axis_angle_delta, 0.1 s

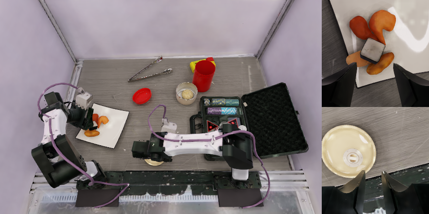R 102 12 97, 46 -14 -88, -26 -97 2, 24. L 260 381 108, 49 -30 -82, -48 -88 4, 56. Camera -167 5 971, 50 2 -87, 0 -100 -3

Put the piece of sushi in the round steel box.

right position: 0.0 0.0 0.0; gripper: 2.4
left position: 0.9 0.2 -1.3; rotation: 0.33 0.59 -0.74 22.4
